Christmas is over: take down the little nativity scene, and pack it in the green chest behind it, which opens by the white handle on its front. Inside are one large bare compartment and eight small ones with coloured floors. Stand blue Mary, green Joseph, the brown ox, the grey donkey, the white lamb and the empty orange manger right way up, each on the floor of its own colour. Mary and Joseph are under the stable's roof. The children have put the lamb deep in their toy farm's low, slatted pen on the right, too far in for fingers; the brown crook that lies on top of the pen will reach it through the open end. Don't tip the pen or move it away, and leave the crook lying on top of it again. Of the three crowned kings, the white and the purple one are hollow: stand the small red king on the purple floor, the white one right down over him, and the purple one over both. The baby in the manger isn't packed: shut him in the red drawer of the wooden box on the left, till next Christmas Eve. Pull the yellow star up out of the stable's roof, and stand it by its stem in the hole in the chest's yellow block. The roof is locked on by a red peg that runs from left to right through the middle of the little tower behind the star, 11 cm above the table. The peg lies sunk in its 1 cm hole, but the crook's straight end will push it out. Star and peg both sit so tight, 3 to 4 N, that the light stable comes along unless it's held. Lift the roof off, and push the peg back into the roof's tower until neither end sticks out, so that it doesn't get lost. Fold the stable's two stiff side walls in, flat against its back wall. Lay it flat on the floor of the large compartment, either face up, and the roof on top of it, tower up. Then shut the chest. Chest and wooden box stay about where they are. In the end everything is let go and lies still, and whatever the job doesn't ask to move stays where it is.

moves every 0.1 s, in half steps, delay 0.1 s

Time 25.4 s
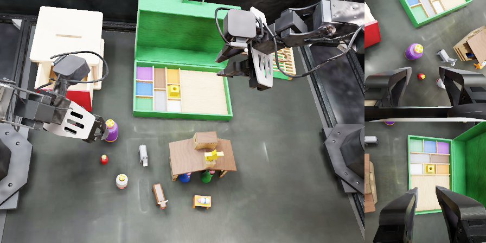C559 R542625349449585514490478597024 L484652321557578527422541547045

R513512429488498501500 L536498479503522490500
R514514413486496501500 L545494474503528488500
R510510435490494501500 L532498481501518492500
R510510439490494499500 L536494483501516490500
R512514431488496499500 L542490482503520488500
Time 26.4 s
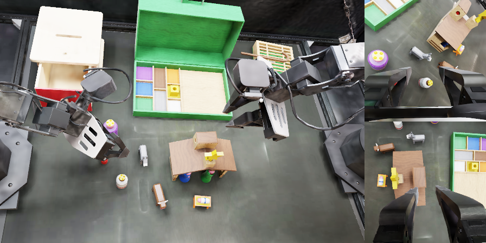C559 R546630322449586498488495599024 L497652313572569510445546570045

R503536426490494497500 L564472480511524473500
R489550445492496497500 L572470479513528469500
R489544471 L576466485519526466500
R497528486 L575462491519520464500
R503516492 L570460500520516462500
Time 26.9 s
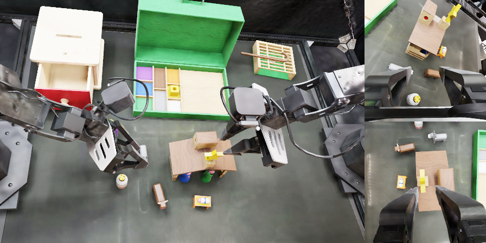C559 R545635310450586492486501599024 L509650308583556501470544585045

R503514494 L568458506522514460500
R503512494 L563458514526510460500
R503512494 L558458519528504460500
R503510494 L552460525530500463500
R500504496 L547460531530498463500
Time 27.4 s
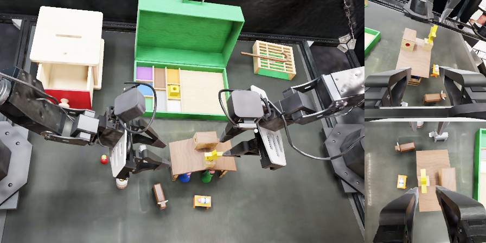C559 R545636310450586492486502599024 L519646308593536498489532594045

L541472536533496467500
L535484539533492471500
L523486532522492478500
L516492526513492485500
L510496523511492491500
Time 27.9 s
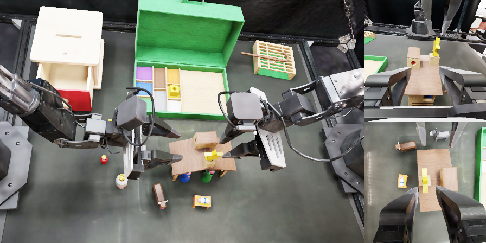C559 R545637309451587492486502599024 L526646313598517505493510599045

L508498521509494493500
L506498517509494493500
L506496517509494493500
L504496518509494495500
L504496516507494495500
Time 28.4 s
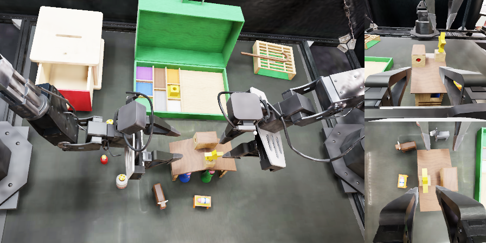C559 R545637309451587492486502599024 L527649315598516508491503600045

L505490514505496492500
L505486511503496492500
L505484513503496494500
L503486510501496494500
L503484510501496494500
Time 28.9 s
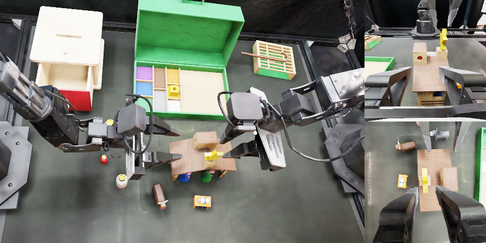C559 R545637309451587492486502599024 L527650316598516509491501600045

L503484508501496494500
L503488508
L503486506
L502490504
L502492502
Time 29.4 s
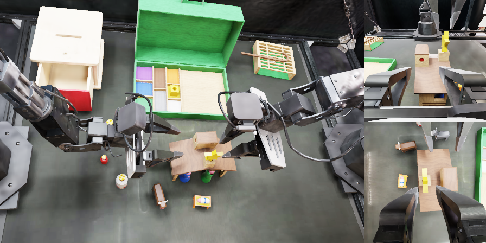C559 R545637309451587492486502599024 L527649317598514510489501599045

L502494500
hold
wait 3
L506498505
L513496511502498498500
L509498511
